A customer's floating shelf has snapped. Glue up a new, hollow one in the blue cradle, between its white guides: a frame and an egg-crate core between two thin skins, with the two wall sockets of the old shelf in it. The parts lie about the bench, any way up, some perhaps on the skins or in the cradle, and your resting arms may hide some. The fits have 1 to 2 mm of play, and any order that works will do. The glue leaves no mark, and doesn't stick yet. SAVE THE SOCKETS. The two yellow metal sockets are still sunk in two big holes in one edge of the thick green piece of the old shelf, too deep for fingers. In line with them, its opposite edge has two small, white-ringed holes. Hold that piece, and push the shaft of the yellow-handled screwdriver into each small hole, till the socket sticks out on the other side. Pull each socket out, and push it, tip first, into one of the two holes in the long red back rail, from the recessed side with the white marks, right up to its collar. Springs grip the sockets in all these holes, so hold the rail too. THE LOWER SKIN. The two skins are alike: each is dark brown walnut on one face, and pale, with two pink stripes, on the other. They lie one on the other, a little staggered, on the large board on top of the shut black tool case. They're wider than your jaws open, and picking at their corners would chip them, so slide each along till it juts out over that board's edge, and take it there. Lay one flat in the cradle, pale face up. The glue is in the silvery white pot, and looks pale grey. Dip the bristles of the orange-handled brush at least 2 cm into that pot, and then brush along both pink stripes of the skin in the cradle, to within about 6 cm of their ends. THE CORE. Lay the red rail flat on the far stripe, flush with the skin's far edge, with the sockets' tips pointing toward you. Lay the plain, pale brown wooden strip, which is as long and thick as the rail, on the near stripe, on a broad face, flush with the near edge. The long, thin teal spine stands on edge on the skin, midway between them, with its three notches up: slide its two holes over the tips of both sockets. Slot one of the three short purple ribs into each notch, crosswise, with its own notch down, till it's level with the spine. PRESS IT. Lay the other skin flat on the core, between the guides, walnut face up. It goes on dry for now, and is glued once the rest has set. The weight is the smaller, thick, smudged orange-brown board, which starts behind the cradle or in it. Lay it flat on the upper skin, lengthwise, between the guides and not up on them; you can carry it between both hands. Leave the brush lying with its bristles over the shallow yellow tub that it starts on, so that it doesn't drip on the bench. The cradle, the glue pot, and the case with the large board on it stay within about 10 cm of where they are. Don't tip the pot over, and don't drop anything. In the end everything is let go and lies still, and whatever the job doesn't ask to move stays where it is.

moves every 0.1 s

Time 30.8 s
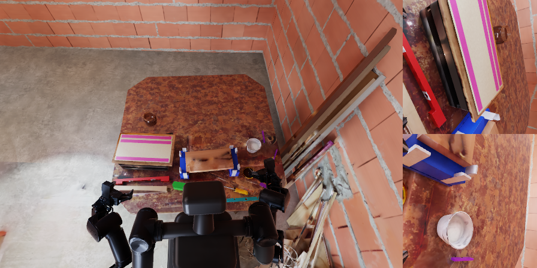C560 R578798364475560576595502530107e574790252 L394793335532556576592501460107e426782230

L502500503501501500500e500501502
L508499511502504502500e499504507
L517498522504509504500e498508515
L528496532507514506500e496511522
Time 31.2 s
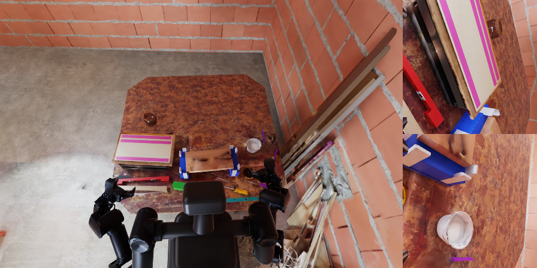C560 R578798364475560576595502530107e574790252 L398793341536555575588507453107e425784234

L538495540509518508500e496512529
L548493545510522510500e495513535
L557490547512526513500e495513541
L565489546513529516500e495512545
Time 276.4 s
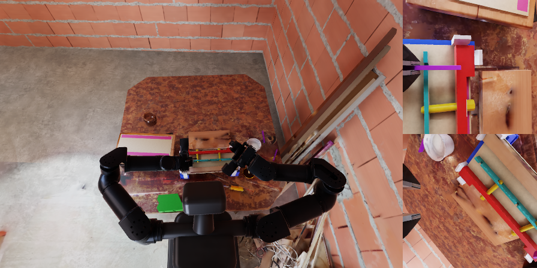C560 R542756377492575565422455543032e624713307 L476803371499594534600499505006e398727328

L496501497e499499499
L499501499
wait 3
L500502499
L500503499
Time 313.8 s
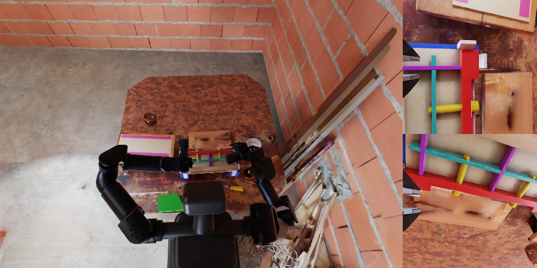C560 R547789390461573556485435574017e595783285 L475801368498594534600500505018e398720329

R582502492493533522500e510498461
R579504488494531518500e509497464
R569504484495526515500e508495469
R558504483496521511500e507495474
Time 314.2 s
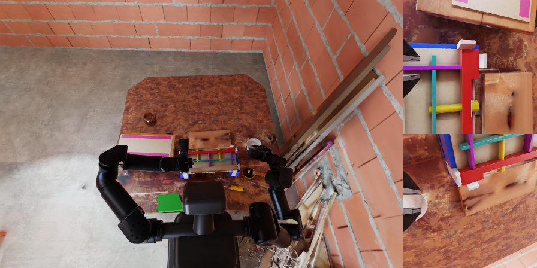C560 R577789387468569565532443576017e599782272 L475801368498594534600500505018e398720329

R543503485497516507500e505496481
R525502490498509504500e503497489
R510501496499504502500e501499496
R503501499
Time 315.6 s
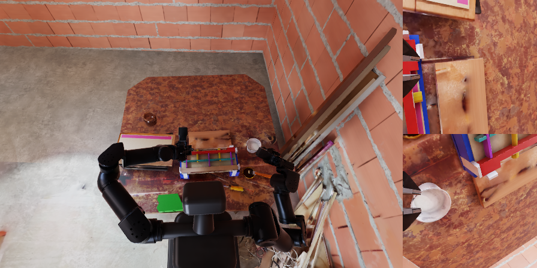C560 R586790384472569567544447573017e600781267 L476795395510585552599492493018e399722329

L484485566511505498500e503505501
L474486565510505501500e503505502
L464489561508504502500e503506502
L453494555505502503500e503506501
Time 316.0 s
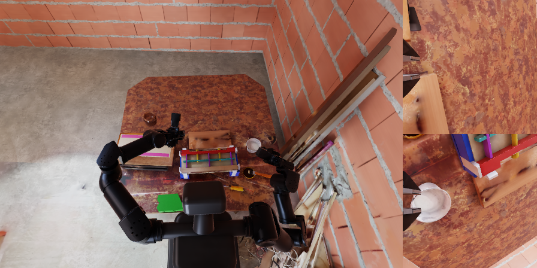C560 R586790384472569567544447573017e600781267 L464789420514577562598496483018e400724330

L444500546501500504500e503506501
L437505536498499505500e503506501
L432510525495497504500e502506501
L431514513492495503500e502506501
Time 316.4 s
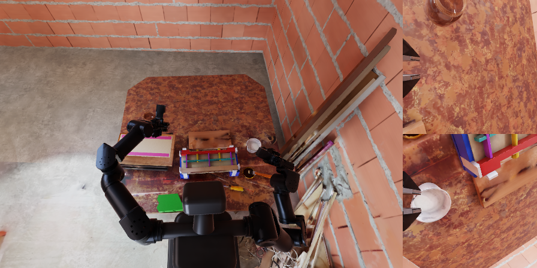C560 R586790384472569567544447573017e600781267 L437792432508581558599502483018e401726330

L433517503490494503500e502506501
L440517495490493501500e502505501
L449517490490493500500e501505500
L458515488491494500500e501504500
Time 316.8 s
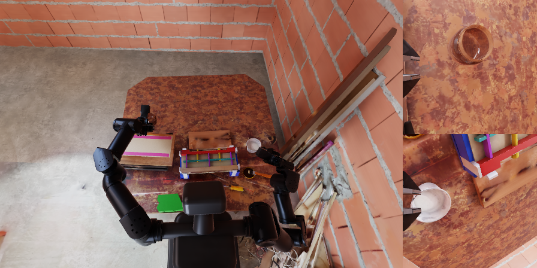C560 R586790384472569567544447573017e600781267 L414799429502588547600502492018e401727331

L471511489493495499500e501503500
L484507492496497499500e500502500
L494504496e499501499
L498502498
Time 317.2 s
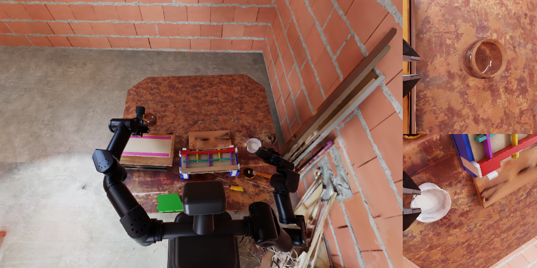C560 R586790384472569567544447573017e600781267 L408801427502591542600500495018e402728331

L498501499
L498500499
hold
hold
hold
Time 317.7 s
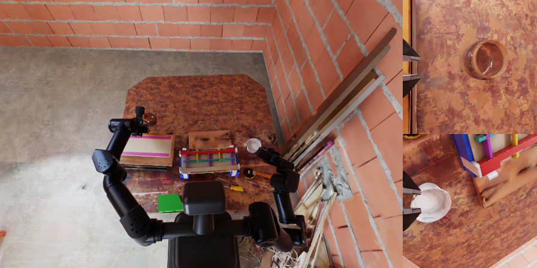C560 R586790384472569567544447573017e600781267 L408801426502591542600500495018e402728331

hold
L500500500500500500540
L500500500500500500540
L500500500500500500530
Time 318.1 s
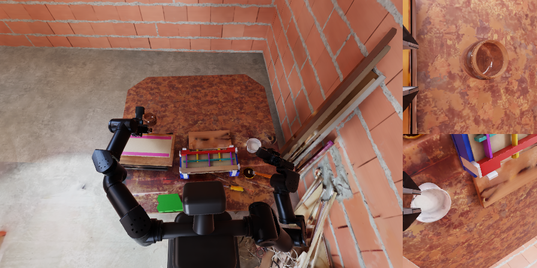C560 R586790384472569567544447573017e600781267 L408801426502591542600500495052e401728330

L500500500500500500512
hold
hold
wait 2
L500506500
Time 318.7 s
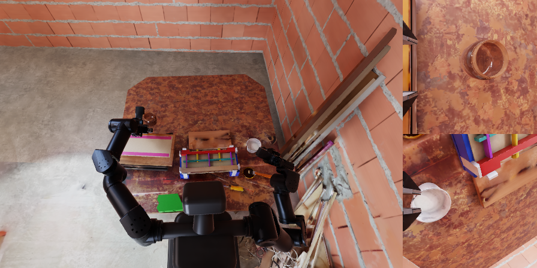C560 R586790384472569567544447573017e600781267 L408801426502591542600500495059e402728330

L500512500
L500512500
L501513500
L501514501
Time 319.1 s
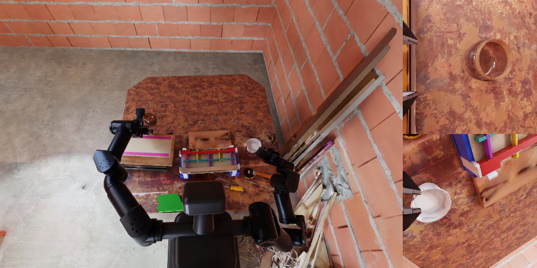C560 R586790384472569567544447573017e600781267 L407806426502591542600500495059e402730331

L501511499
L502505500
L502501501
L501501495
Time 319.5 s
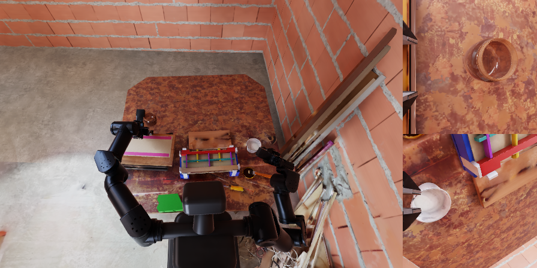C560 R586790384472569567544447573017e600781267 L407807426502591542600500495060e402731331

L501501489
L499501489
L499501488
L500501487
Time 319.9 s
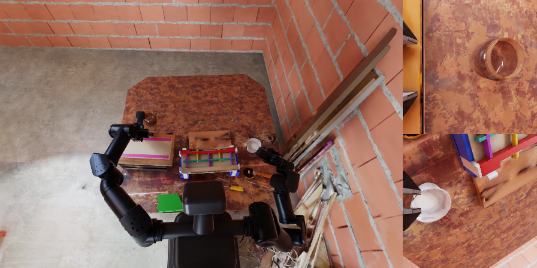C560 R586790384472569567544447573017e600781267 L408807421502591542600500495060e397732326

L499502485
L499502491
L499501491
L500501488
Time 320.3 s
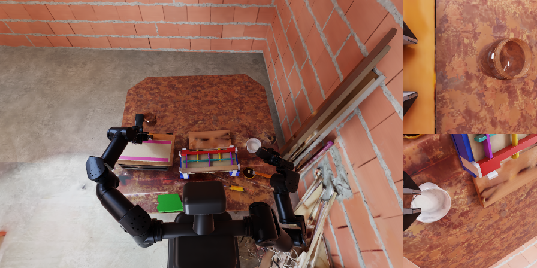C560 R586790384472569567544447573017e600781267 L407807417502591542600500495060e392733322

L499502485
L499501488
L499501489
L499501488
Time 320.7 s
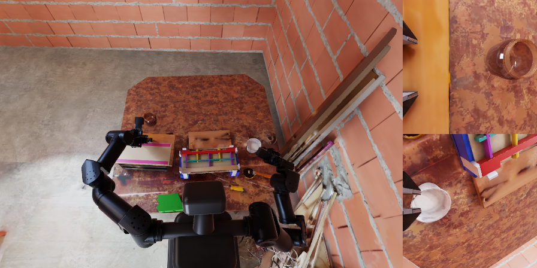C560 R586790384472569567544447573017e600781267 L407807412502591542600500495060e388733318

L499501488
L499501489
L500501493
L500501494
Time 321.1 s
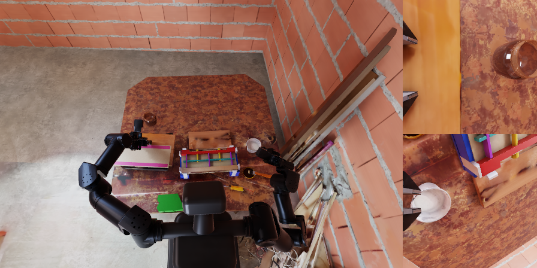C560 R586790384472569567544447573017e600781267 L407807408502591542600500495060e385733314

L500501493
L499501492
L499501493
L499501495
